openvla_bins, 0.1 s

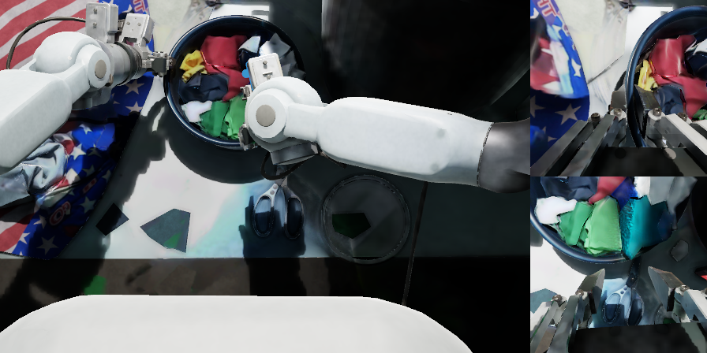R 5 -67 1110, -6 4 100, 97 -24 7, 54. L -173 -209 1195, 33 -18 93, 94 14 -31, 11. Camera 1174, 0 -29 -96

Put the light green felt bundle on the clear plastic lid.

123 124 130 128 128 128 134 128 128 128 128 128 128 0
